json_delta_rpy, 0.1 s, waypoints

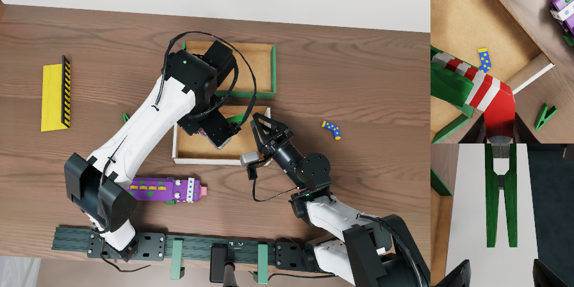R 310 -66 205, 74 67 4, -5 -1 100, 45. L 295 75 212, 6 1 -100, -76 65 -4, 18. Camera 10 23 925, 31 1 -95, 6 -100 1

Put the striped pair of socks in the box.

{"right": {"position": {"x": -8.9, "y": -42.9, "z": -0.8}, "rotation": {"roll": 0.1, "pitch": 0.1, "yaw": 2.0}}, "left": {"position": {"x": 1.0, "y": -16.0, "z": -23.5}, "rotation": {"roll": -0.2, "pitch": -0.3, "yaw": 0.2}, "grip": 0.00}}
